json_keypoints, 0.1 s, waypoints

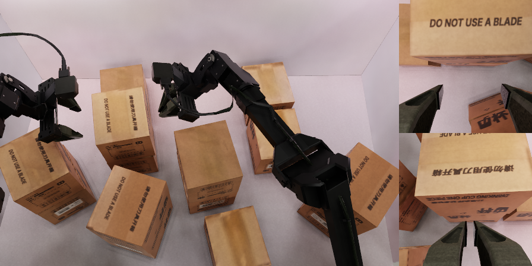R 443 93 231, -16 65 -74, 98 19 -5, 6. L 411 305 229, 8 -44 -89, -98 -20 1, 69. Camera 11 1 985, 44 0 -90, 0 -100 0
{"right": {"points": [462.4, 15.1, 320.4, 430.0, 90.3, 231.8, 455.7, 95.3, 230.5]}, "left": {"points": [400.8, 357.8, 335.8, 367.5, 296.0, 228.9, 454.5, 313.7, 228.4]}}

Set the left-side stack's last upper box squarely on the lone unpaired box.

{"right": {"points": [461.3, 15.4, 323.5, 430.6, 91.1, 234.7, 456.0, 95.9, 233.8]}, "left": {"points": [400.0, 356.6, 335.5, 365.8, 294.8, 228.9, 452.9, 312.1, 227.9]}}
